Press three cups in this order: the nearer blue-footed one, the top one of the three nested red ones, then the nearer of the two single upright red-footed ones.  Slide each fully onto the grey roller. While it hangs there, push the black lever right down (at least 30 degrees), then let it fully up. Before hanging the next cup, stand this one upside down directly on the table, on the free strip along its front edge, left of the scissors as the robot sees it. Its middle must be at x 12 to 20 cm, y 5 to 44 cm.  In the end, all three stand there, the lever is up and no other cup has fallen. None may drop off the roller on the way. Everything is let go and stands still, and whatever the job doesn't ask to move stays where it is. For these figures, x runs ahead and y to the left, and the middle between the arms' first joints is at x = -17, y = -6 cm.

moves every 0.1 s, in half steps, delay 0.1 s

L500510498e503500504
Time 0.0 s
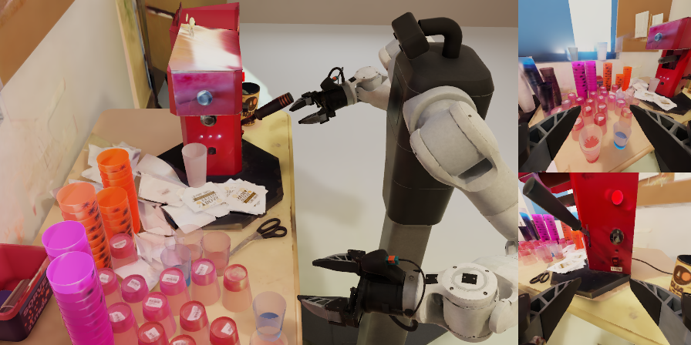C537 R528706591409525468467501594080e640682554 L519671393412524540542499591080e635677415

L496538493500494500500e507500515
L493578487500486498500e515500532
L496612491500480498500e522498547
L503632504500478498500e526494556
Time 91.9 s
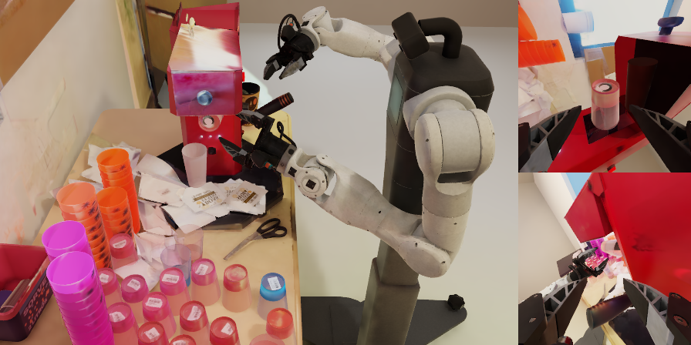C537 R510657562445524420429536560066e619661598 L478667518415467541537407505079e595701443

R505486513500500500506e504484507
R501498504e503486505
R502504502
R500500500
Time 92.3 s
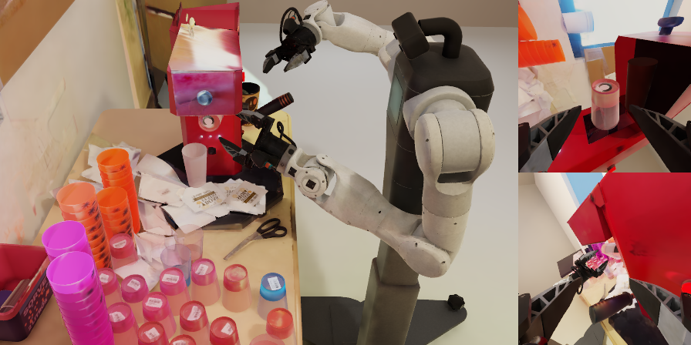C537 R511655564444524420429536561078e620659599 L478667518415467541537407505079e595701443

hold
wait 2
L485494507e475502499
L451480520502498502500e426502499
L426468529e389498498
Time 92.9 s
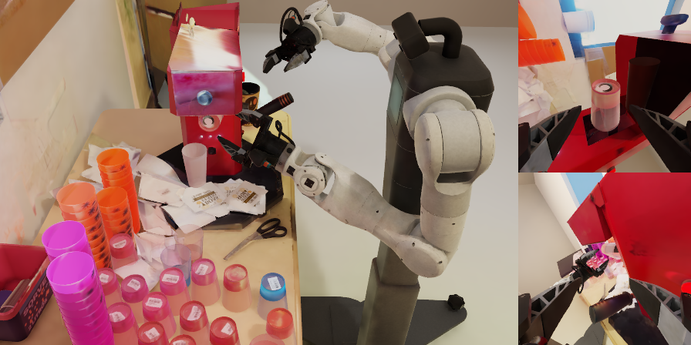C537 R511655564444524420429536561078e620659599 L475666519414468540537407504079e592701443

L438470525498498502500e406494499
L471482510e455494499
L495496503
L498504500
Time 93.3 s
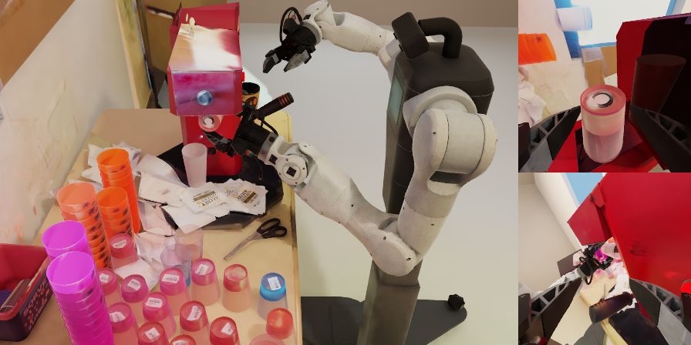C537 R511655564444524420429536561078e620659599 L466662522414467539538407504079e577701443

L498504498
L498502498
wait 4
L500502500500500500474
L500502500500500500474
L500500500500500500486
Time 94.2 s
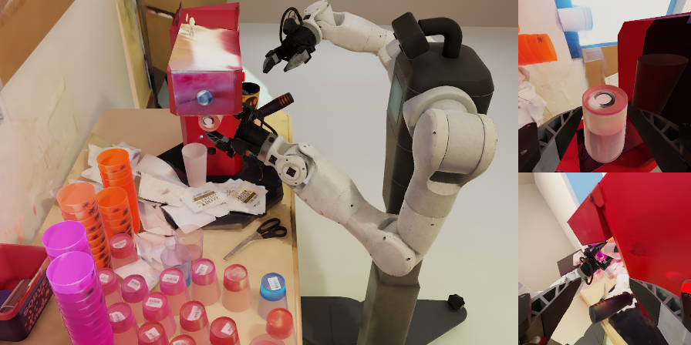C537 R511655564444524420429536561078e620659599 L466662522414467539538407504064e577701443

L500498500500500500493
L500498500500500500493
L500498500500500500493
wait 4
L500500488e497500486
L499502455500500502490e489498447
L496502417e482492402
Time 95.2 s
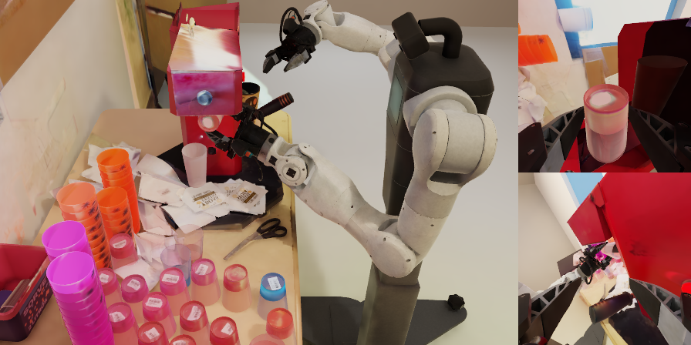C537 R511655564444524420429536561078e620659599 L466662520414467539537407504060e576700439

L498496398e477480376
L500488400e479466374
L504486418e483462393
L503490446e490470431
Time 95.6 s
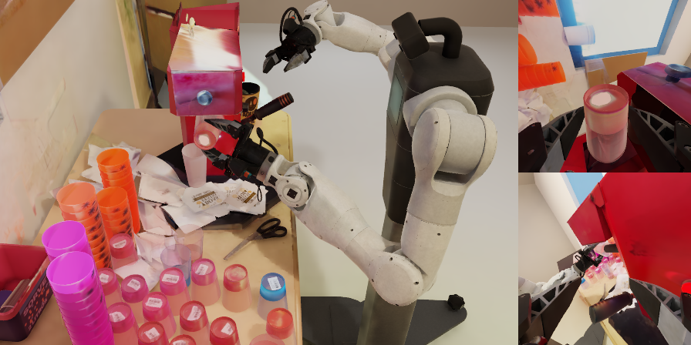C537 R511655564444524420429536561078e620659599 L465662500414467538537407504060e573696418

L502494479e496486472
hold
hold
hold
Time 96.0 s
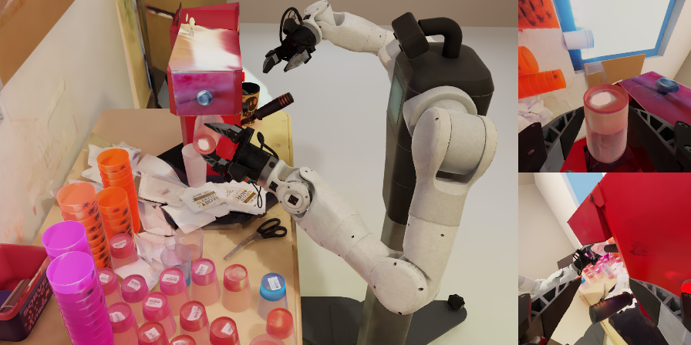C537 R511655564444524420429536561078e620659599 L466661496414466539538408504060e572693410

hold
L502504502498500498490e502500500
L507520505491500498490e507500496
L515542511482502493490e517500493
L523566514474502491490e524500489
L531580512467502490490e531498483
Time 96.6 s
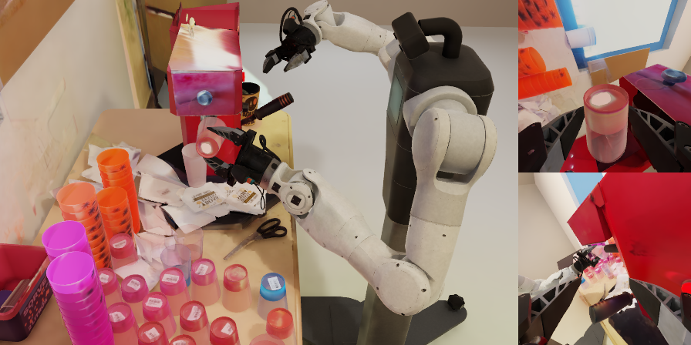C537 R511655564444524420429536561078e620659599 L468666497414472542536408513060e574693409

L539598511459502488490e537496480
L546608503454500487490e541496480
L551618492450500486490e545494479
L555620481446498486490e546490476
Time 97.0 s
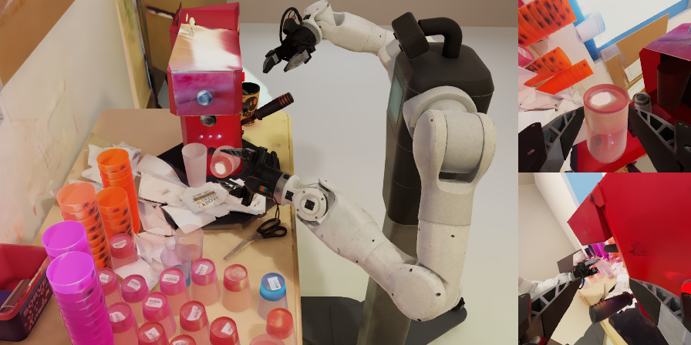C537 R511655564444524420429536561078e620659599 L475686498412493548529414542060e581692405

L558618466442494487490e546488476
L562610455442494487490e546486476
L562598445443494491490e546482476
L560584435444492495490e544480477
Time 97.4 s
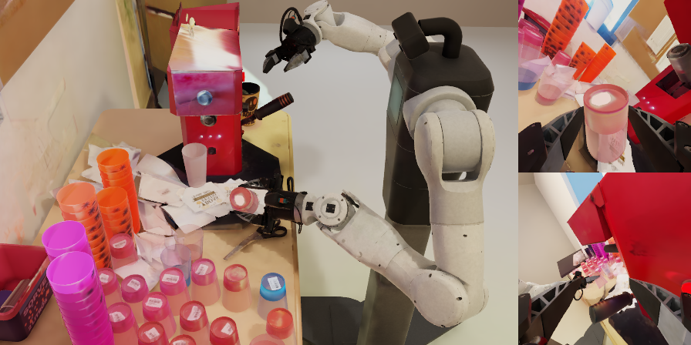C537 R511655564444524420429536561078e620659599 L487709490411520541521438576060e590690400

L557568429446490495490e540480478
L555550428449490498490e537480480
L549532431453490501490e533480481
L545522438460490502490e529482484
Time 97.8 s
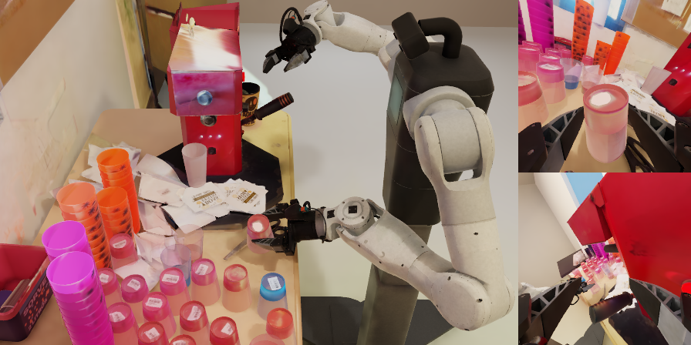C537 R511655564444524420429536561078e620659599 L497721475408533523514473595060e598685396

L538510445466492505490e524484487
L532504455472492504490e520484488
L524502467478494502490e513490493
L513500483488498500490e509494496
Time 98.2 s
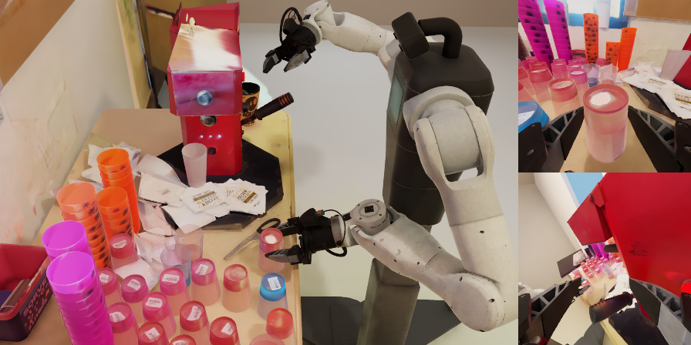C537 R511655564444524420429536561078e620659599 L504722464406533509508497600060e603682393

L507502493e504496497
L501500496
hold
hold
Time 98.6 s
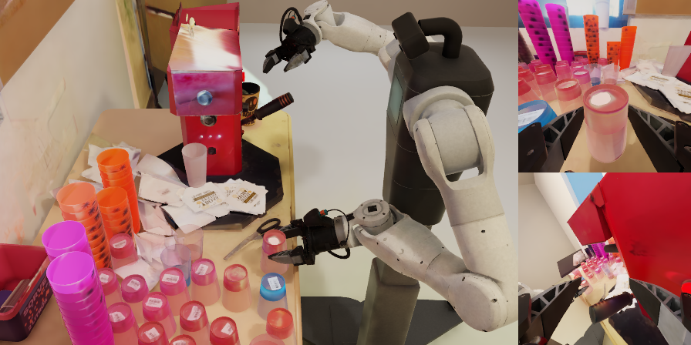C537 R511655564444524420429536561078e620659599 L505722463406534507508500600060e603681393

hold
L498512492
L500522488
L499528486
L500522490
L499518494
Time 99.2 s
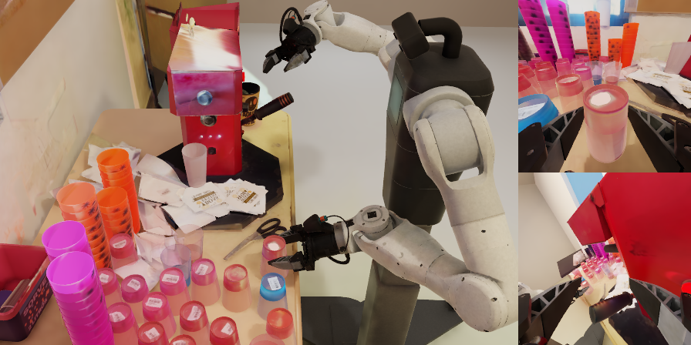C537 R511655564444524420429536561078e620659599 L505726461406533507508500600060e603681392

L500518498
L500512500500500500520
L500504502502500500520
L500500502502500500513
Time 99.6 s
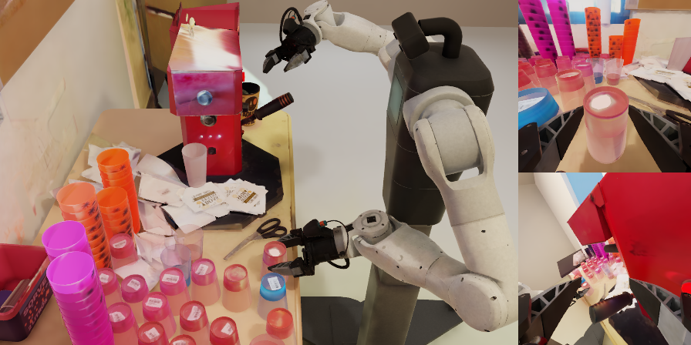C537 R511655564444524420429536561078e620659599 L505729460406534507508501600072e603681392

hold
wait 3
L514462497501500504500
L527426494502500508500
L535406481501500514500
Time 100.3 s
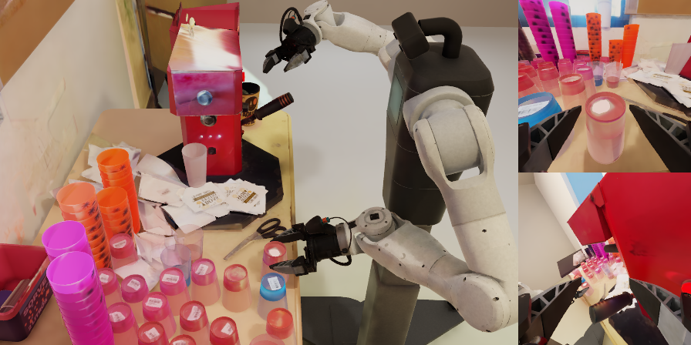C537 R511655564444524420429536561078e620659599 L507723460405532507507500600079e604679391

L537400470500500522500
L523444481500500512500
L509490494
hold
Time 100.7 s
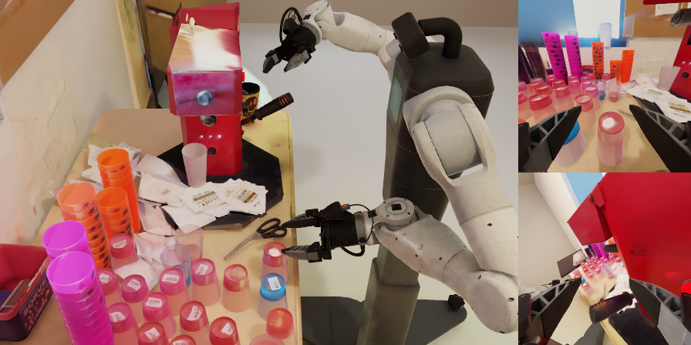C537 R511655564444524420429536561078e620659599 L512708457403522507508500600079e606671384

hold
hold
hold
hold
hold
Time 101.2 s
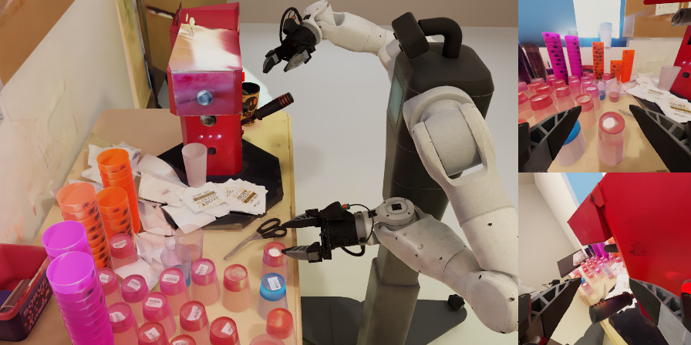C537 R511655564444524420429536561078e620659599 L512708457403522507507500600079e606671384

hold
hold
hold
hold
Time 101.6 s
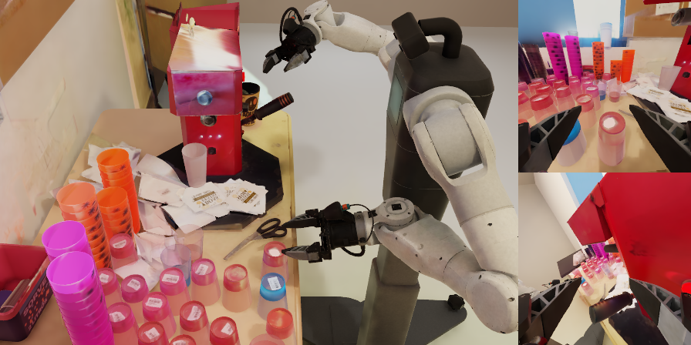C537 R511655564444524420429536561078e620659599 L512708456403522507507500600079e606671384

hold
hold
hold
hold
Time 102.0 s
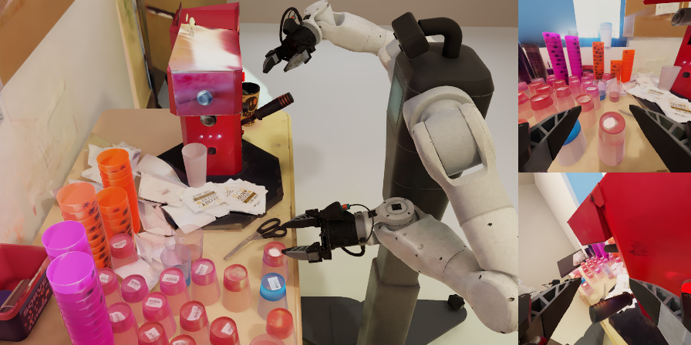C537 R511655564444524420429536561078e620659599 L512708456403522507507500600079e606671384

done
